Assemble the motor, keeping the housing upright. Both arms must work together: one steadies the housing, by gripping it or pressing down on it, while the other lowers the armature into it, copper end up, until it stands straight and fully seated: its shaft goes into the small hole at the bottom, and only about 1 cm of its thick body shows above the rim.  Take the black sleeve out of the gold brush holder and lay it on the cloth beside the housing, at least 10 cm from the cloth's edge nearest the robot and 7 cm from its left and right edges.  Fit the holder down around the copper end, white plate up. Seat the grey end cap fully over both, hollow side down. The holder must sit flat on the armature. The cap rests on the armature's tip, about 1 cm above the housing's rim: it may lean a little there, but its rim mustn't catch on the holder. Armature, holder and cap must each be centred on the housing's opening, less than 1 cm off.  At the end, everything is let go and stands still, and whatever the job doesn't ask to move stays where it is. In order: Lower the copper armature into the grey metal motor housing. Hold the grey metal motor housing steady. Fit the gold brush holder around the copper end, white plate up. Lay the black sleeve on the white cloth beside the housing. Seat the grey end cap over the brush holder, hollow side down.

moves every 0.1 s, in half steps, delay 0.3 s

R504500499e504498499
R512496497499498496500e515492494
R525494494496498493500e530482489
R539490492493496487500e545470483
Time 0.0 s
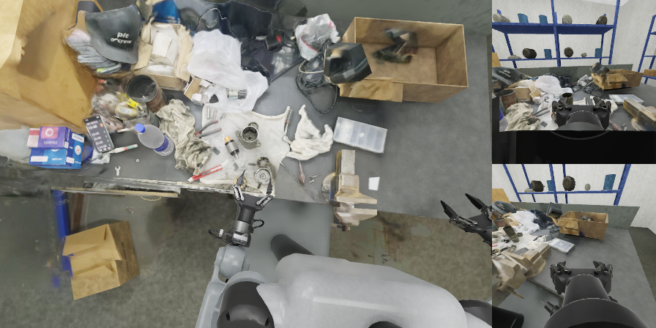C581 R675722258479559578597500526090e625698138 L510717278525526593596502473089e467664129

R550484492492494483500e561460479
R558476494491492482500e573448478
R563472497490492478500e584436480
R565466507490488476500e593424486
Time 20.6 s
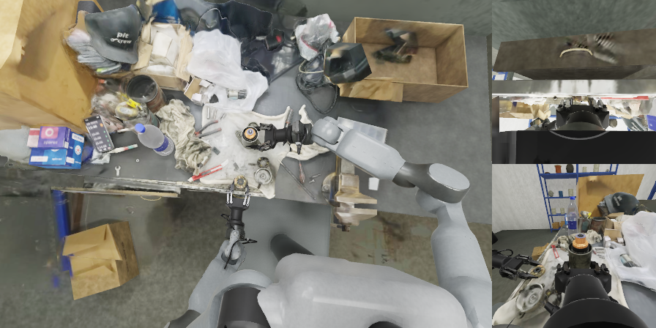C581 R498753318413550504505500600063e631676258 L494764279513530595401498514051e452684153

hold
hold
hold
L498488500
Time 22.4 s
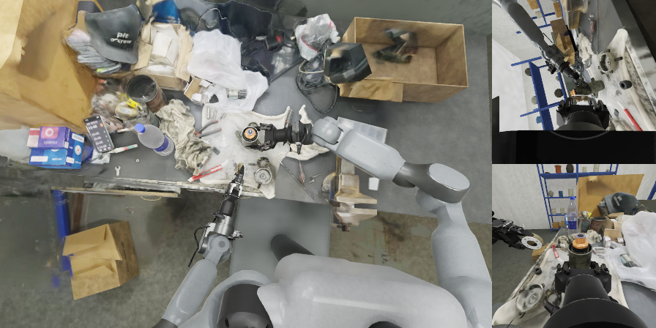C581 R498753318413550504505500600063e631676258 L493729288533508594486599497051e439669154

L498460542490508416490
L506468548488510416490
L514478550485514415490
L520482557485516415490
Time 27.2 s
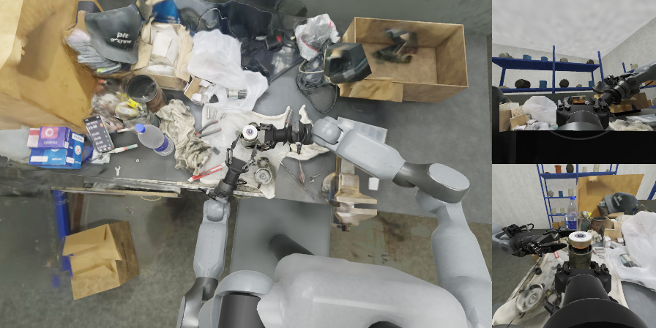C581 R498753318413550504505500600063e631676258 L502728310539473588592511462067e468701166

L482508453513488587493e523458433
L484504452513488587492e505446435
L492506450511492588495
L494508452513494585500
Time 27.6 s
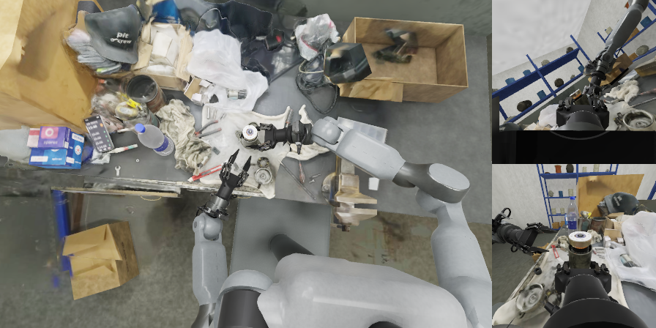C581 R498753318413550504505500600063e631676258 L496732297543495590565571473055e477694149

L491510455513498587500e480438451
L492516457513504587500e436432464
L505522453513514587500
L503528454511520586500
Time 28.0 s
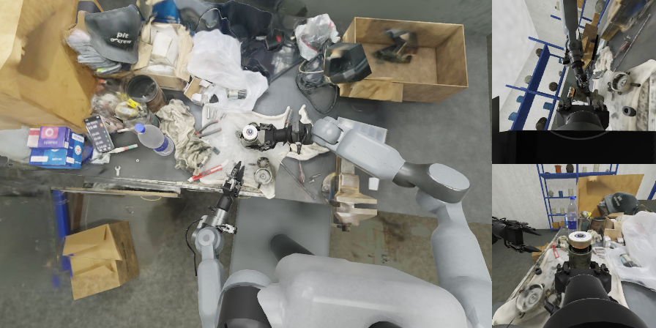C581 R498753318413550504505500600063e631676258 L492734288534515593505598483051e479683138

L500532457508522584500e431446496
L497532462508526584500e423448504
L504536458506530585500
L498538459506528585500
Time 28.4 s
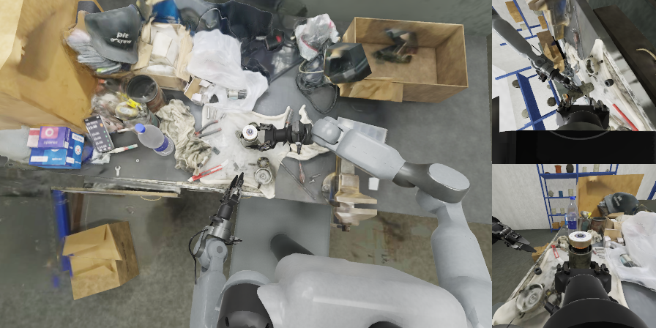C581 R498753318413550504505500600063e631676258 L490738280531529591440580495051e469672133

L500538459508526583500
L502552473508524568500
L504570483508522551500e455514536
L500560492506516532500e445514544
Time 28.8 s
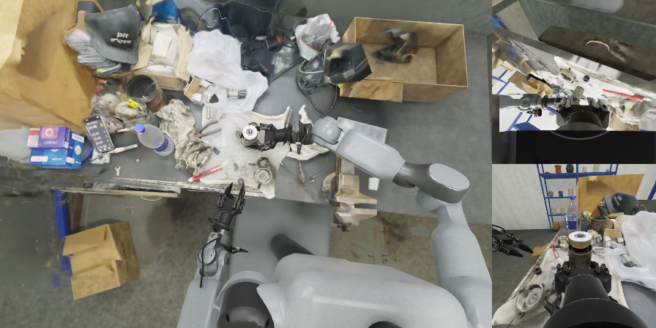C581 R498753318413550504505500600063e631676258 L490744273527542587407534512051e459666134

L506544490500510516500
L505522495499504506500
L503508497e484500512
Le484496510
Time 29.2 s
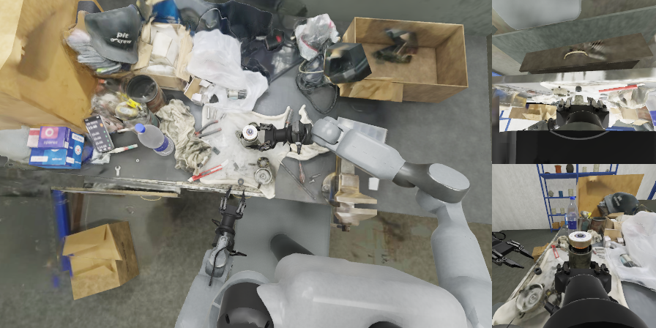C581 R498753318413550504505500600063e631676258 L491755270523546586404499527051e452667139

hold
hold
hold
hold
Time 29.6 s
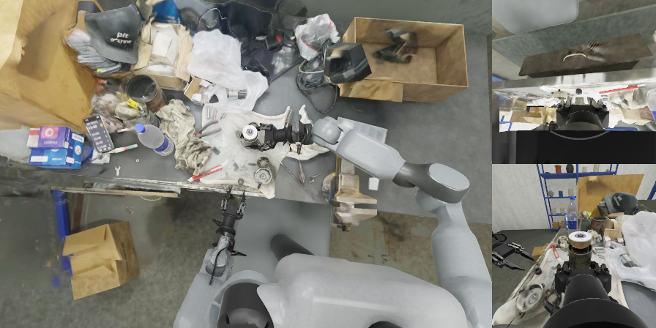C581 R498753318413550504505500600063e631676258 L492756270523546585404498527051e450667141

hold
L501508506
L503516512
L506530523e472526544
L510542531e463534558
L511532530
L509522527
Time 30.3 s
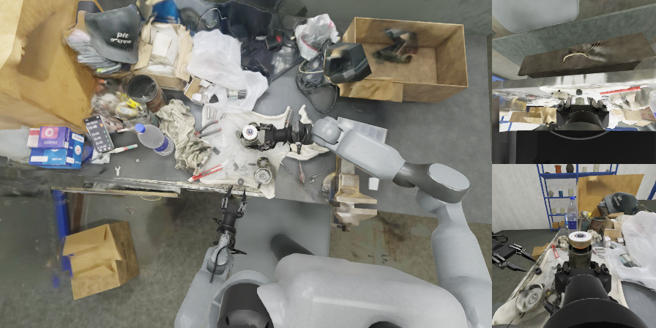C581 R498753318413550504505500600063e631676258 L492759272523546586404499526051e449670144

L505512519e474510537
L505506511e464502540
L505504503500502500460
L504504499500500500460
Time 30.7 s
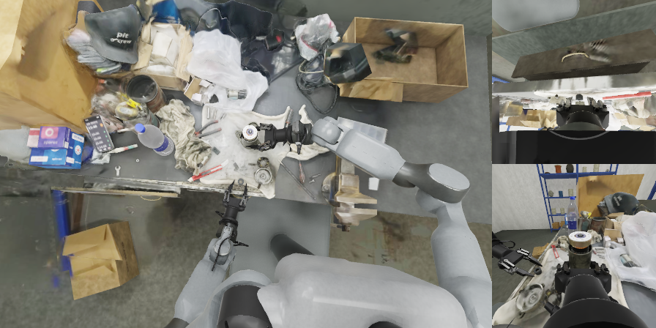C581 R498753318413550504505500600063e631676258 L494764278523546586404499526051e445675152

L500502500500500500462e483498516
L500502500500500500477e483496516
L500502500500502500477
L502502500500500500477
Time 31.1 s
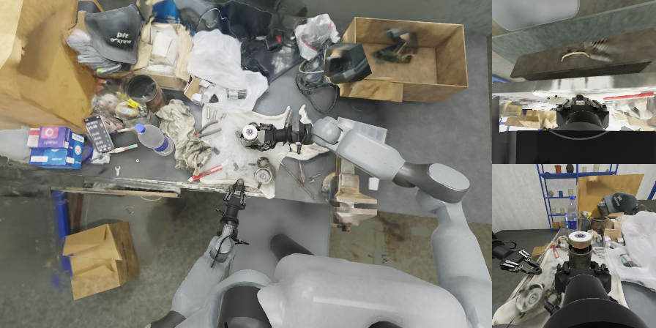C581 R498753318413550504505500600063e631676258 L494764278523546586404499527024e441675156

hold
L501482504
L502464508
L489464548e464488540
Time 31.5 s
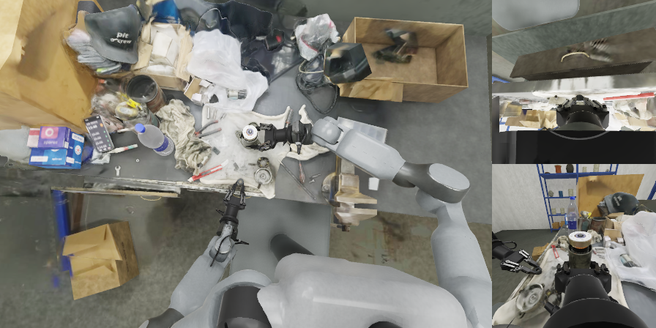C581 R498753318413550504505500600063e631676258 L494764278523546586404499527024e439674158

L475474584e462504563
L466482607
L464494606
L459500609
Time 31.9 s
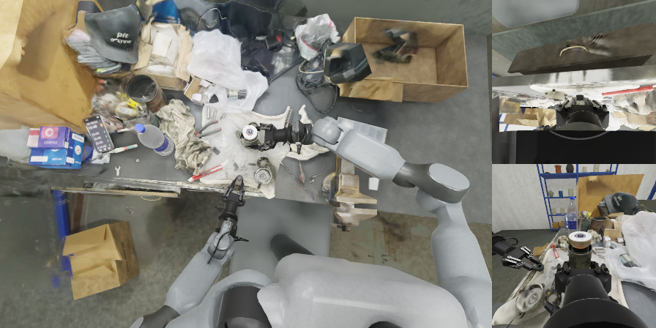C581 R498753318413550504505500600063e631676258 L492759287523546585404499527024e436674163

L457498609
L469516577
L484534545
L499540513
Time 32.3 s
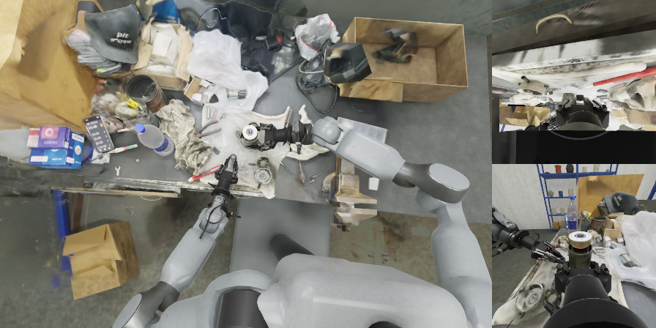C581 R498753318413550504505500600063e631676258 L485758308524546585404499527024e434679174

L499526506
L500512502
L502504500
hold
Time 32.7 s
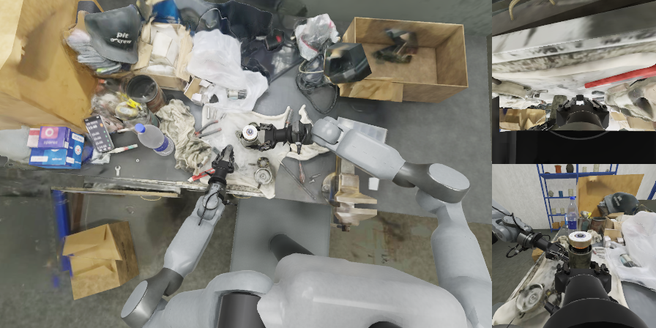C581 R498753318413550504505500600063e631676258 L482764315523546586404499527024e436684180

hold
L502500500500502500519
L502500500500502500519
L500500500500500500516
hold
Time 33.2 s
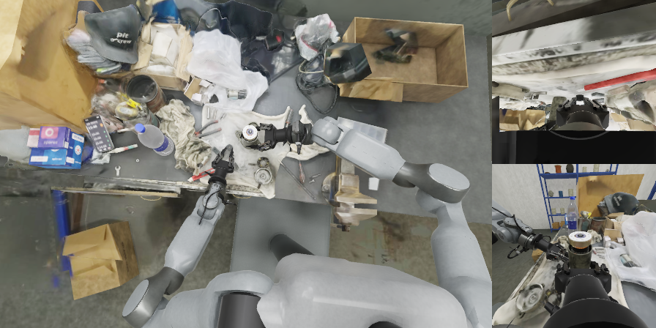C581 R498753318413550504505500600063e631676258 L483764315524546586404499527025e436685180

hold
hold
L494490485
L491478471
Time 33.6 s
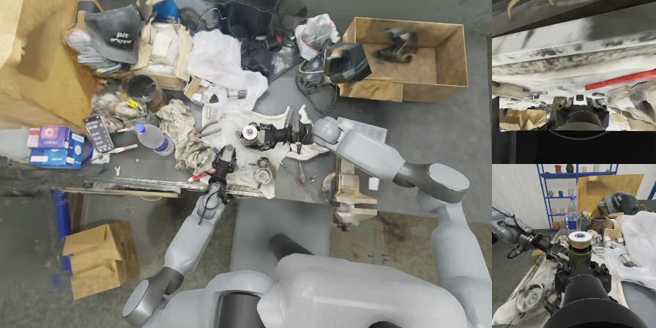C581 R498753318413550504505500600063e631676258 L483764314524546586404499527042e435683179

L494460442502502500508
L498444422504502499508
L524456406505506497524
L549466406509510496521
L556478402509510496534
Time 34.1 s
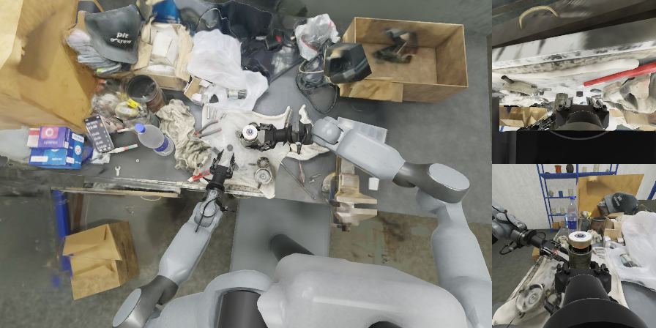C581 R498753318413550504505500600063e631676258 L481757304524545586404498528048e432676173

L558482401509510496524
L566488406509510494514e505478470
L571492413509512494500e512490472
L581510445509512496500
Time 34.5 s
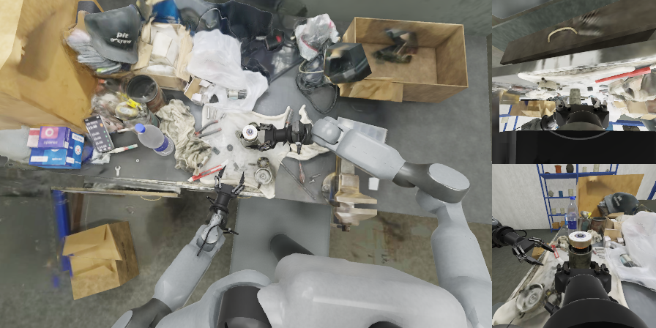C581 R498753318413550504505500600063e631676258 L492750285531537588406498535086e431668164

L584528473509508496500
L560524494507506496500
L536518497503504497500e499528529
L515508503e487512530
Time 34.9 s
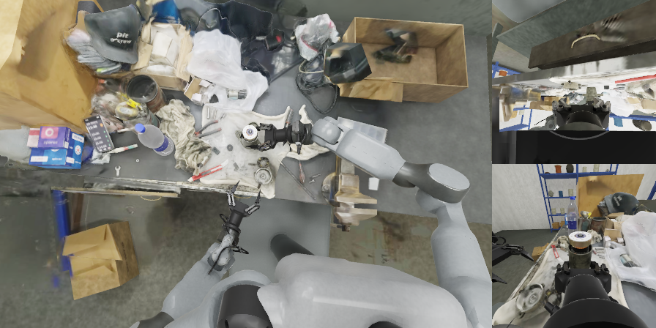C581 R498753318413550504505500600063e631676258 L508751272540529587409498542088e435669160

L508504500
hold
hold
hold
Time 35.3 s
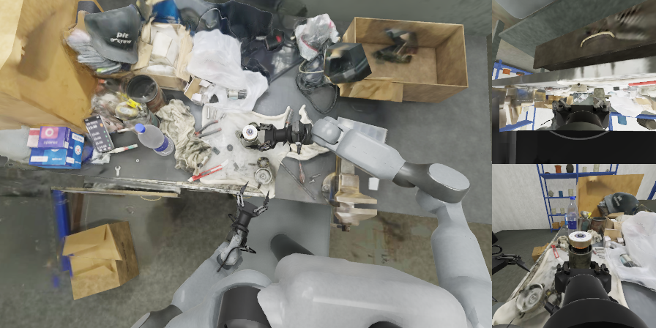C581 R498753318413550504505500600063e631676258 L513753272541527587410499543088e437675162

L504506509
L509512518
L517524535
L522534548
L520528547e510540543
L515522537e501530545
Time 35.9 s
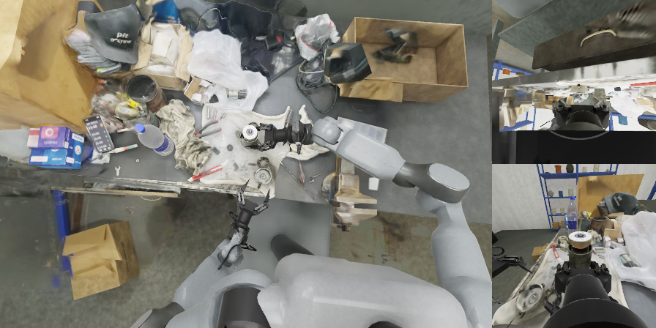C581 R498753318413550504505500600063e631676258 L515756276542527587410498544088e438678164

L512514522
L507508513
L503506505500500500460
L502504501500500500460e487500524
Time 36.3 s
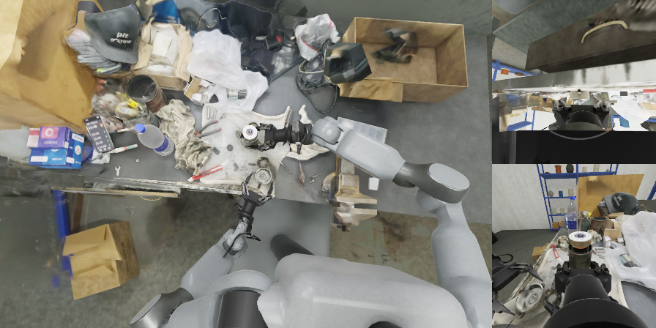C581 R498753318413550504505500600063e631676258 L518760284542526587410498544088e440685170

L500502500500500500460e487498522
L500502500500500500460
L500502500500498500460
L500502500498500500460
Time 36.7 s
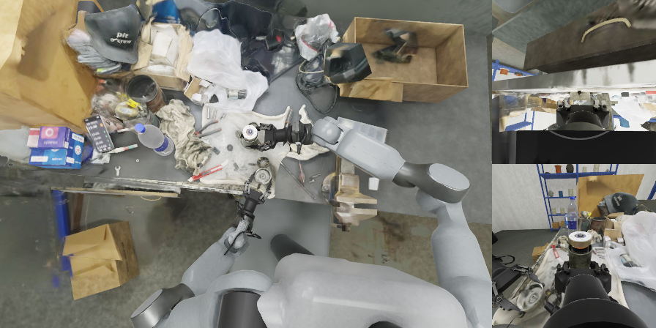C581 R498753318413550504505500600063e631676258 L518760285542526587410498544067e440685173

L500488500
L500476500
L494442501496494484490
L488414501492490469490
